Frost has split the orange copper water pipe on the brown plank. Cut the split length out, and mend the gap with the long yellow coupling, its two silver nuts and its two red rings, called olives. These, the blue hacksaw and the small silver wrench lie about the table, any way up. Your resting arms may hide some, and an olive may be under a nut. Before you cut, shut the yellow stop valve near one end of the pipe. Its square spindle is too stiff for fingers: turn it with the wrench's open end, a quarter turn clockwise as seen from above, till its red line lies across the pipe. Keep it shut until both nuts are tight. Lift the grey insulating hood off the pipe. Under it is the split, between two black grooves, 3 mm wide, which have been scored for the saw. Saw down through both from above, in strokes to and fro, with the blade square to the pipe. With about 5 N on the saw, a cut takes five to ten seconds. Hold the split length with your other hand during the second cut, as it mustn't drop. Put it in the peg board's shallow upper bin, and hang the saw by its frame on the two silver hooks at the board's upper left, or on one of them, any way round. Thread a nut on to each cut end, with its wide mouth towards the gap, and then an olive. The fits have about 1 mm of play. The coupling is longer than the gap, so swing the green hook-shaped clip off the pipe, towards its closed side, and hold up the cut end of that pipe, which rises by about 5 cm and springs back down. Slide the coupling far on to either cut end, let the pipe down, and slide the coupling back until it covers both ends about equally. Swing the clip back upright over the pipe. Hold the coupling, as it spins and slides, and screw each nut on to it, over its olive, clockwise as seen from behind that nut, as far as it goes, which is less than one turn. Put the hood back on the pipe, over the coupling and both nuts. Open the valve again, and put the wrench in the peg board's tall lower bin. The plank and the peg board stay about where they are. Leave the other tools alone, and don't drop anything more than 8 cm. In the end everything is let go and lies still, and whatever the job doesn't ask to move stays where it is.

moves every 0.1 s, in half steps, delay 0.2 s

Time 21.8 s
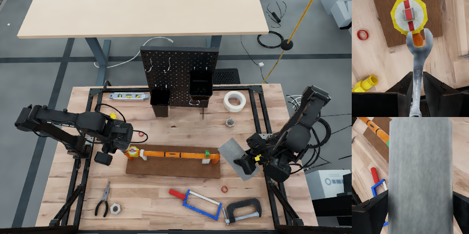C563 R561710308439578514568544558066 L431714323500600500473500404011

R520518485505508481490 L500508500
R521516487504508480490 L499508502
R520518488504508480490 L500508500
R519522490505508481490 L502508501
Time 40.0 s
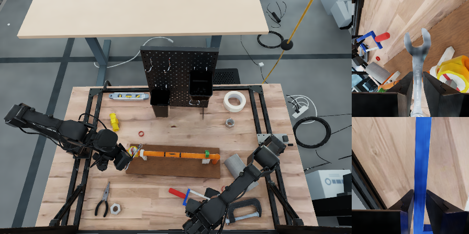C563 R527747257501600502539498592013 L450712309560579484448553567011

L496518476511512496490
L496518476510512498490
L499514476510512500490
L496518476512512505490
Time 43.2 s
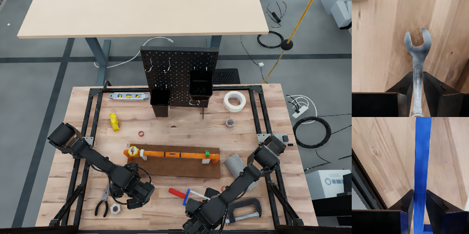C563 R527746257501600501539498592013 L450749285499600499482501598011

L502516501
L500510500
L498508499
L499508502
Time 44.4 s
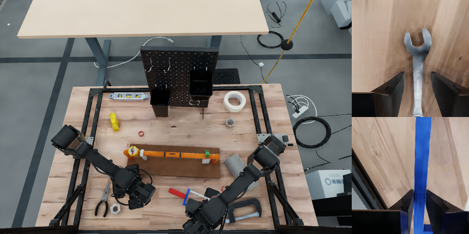C563 R527746257501600501539498592013 L450754285499600500481500598031

hold
L500492500
L500486500
L503482500
L502486501
L500486500
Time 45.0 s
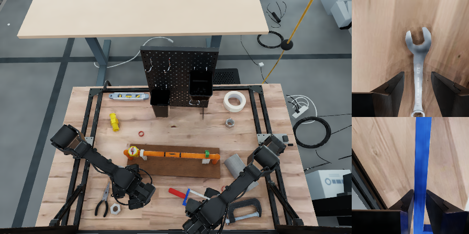C563 R527746257501600501539498592013 L450753285499600499481500598031

L500488500
L502488501
L502490501
L503490500
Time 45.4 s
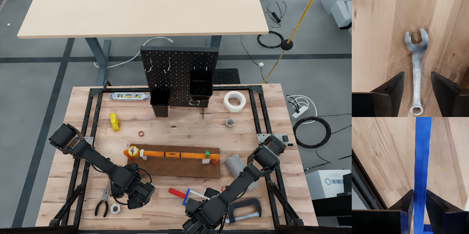C563 R527746257501600501539498592013 L450750285499600500481500598031

L501490498
L501490498
L500490500
L500492500
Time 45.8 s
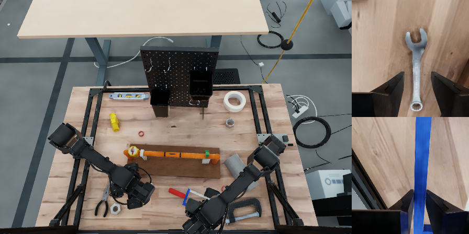C563 R527746257501600501539498592013 L450748285499600500481500598031

L502492501
L502490501
L503488500
L500492500
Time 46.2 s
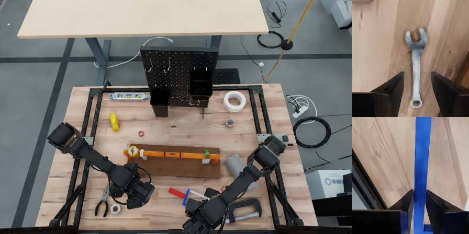C563 R527746257501600501539498592013 L450747285499600500481500598031

L500496500
hold
hold
hold
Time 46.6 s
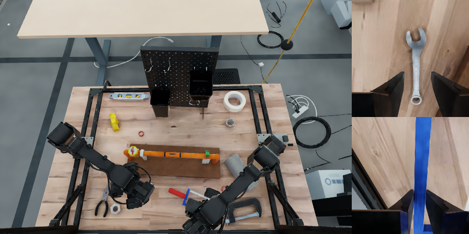C563 R527746257501600501539498592013 L450745285499600500481500598031

R499492507496500505490 L506492502495488491500
R500484516491502508490 L512484505490474481500
R502480520490502510490 L516478506486468476500
R502480520490502510490 L513478506487468479500
R501480521490502512490 L513478506485468480500
R500478518490502512490 L513478506484468479500
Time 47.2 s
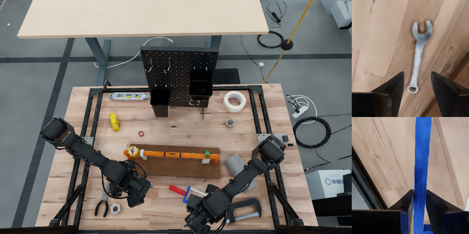C563 R527743260496600496540505592013 L452742286512599494466510594031

R500478518490504512490 L513478506484468479500
R500478518491504511490 L512480507482468480500
R501480521491502511490 L512478505480470481500
R500478518490502512490 L513478506480470481500
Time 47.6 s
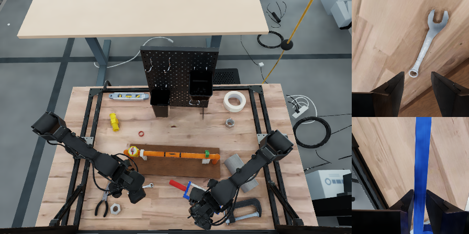C563 R527739264487599489541515590013 L454738287528595488449526582031

R500478518490502512490 L513476506478470482500
R502478520490502512490 L513476506477470481500
R502478520491502514490 L513476506476470482500
R499480520491504514490 L512478507474472484500
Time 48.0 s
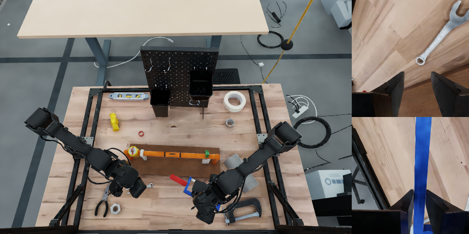C563 R527735268479596483541524588013 L457734288544588483438544565031

R500480518493502512490 L512476507474472484500
R499478520493502512490 L513478506474472484500
R502480520493502512490 L513478506471474484500
R502478520491504514490 L514478509471474484500
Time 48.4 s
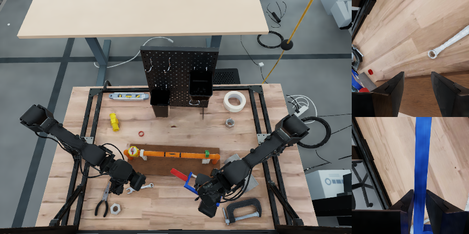C563 R527730271470593478540533586013 L460729289558579479433561543031

R500476518493504515490 L512476507470474486500
R499476520493502515490 L511474506470476486500
R499476520493502515490 L511476506470476486500
R502480520494502513490 L512476507469476487500
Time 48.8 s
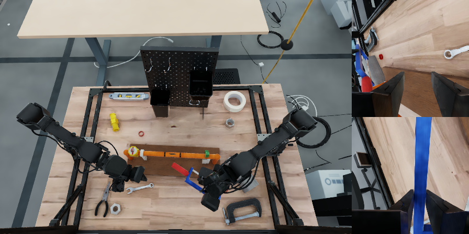C563 R527726275461588474538541583013 L463725290570567476435574518031

R502478517494502513490 L513476506466478488500
R499478520494504516490 L512478507466480488500
R499480520494504516490 L512476507466480488500
R498478519494504513490 L512476507466480488500
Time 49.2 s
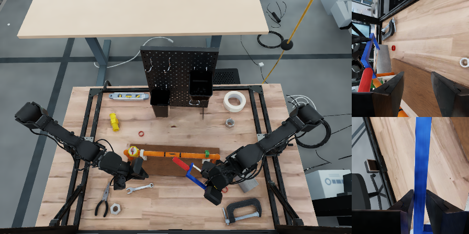C563 R527721279452583471535548580013 L465720292580555475442581491031

R496474517494502513490 L514474509465480489500
R494474516496502515490 L512474510465482489500
R492476516497502516490 L514476509465482489500
R490476515496502515490 L512478507465482489500
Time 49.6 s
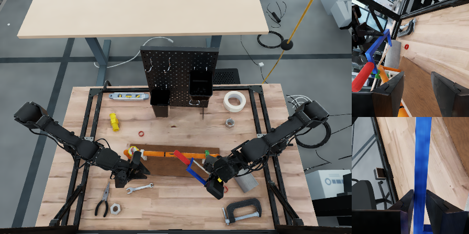C563 R526717283443576469532555577013 L468715293588542476452580464031

R487478515494504516490 L511476509462484489500
R489478514496504515490 L511476506461486491500
R487476513497502516490 L512476507462486492500
R485476511497502516490 L514476509464488491500
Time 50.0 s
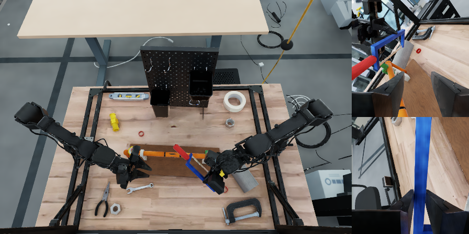C563 R523712286435569468527560575013 L471710295593528478464571439031

R484476510497504516490 L512478510462488489500
R483476512497504516490 L512476510461488491500
R482474509499502514490 L512474507459490493500
R481478510500502510490 L512474507461490491500
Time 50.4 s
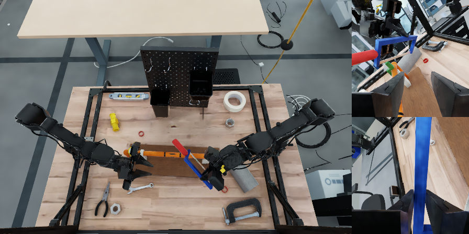C563 R520708288427561469522564573013 L473705296597516481475555420031

R482476509 L514474509461492491500
R484474510 L514472509461492491500
R485476509 L512474510461492491500
R482476509 L512474507461494491500
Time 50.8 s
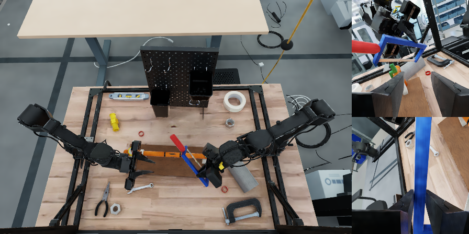C563 R516703290423556470519566573013 L476700298599506486484532407031

R482476509 L514474509462496492500
R484480510 L515474510462496492500
R484478510 L514474509461496491500
R484476507 L512474510461496491500
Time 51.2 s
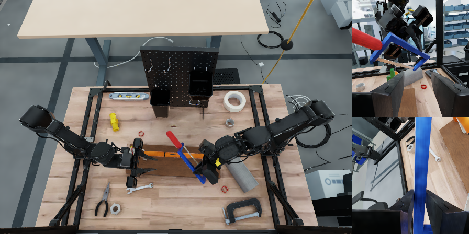C563 R513698292423556469519566573013 L479695299599496490490507401031

R482478509 L512472510462498492500
R484476510 L514474509462498492500
R484478510 L514472509464498491500
R485478509 L512474507464500491500
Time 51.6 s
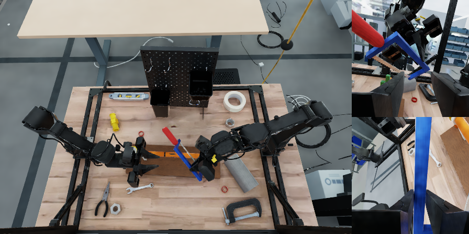C563 R510694294423556470519566573013 L481690301599488494492481402031

R484476510 L514474509464500491500
R482476509 L514474509464502491500
R482478509 L514474509464502491500
R482478509 L512476510464502491500
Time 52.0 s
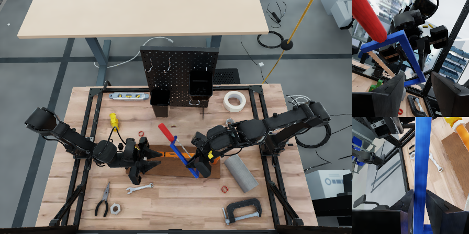C563 R506690296423556469519566573013 L484685303598481499491458410031

R485476509 L511474509465502489500
R484476510 L512474507466504490500
R488482505 L509484505479502493500
R493490502 L504496501494500498500
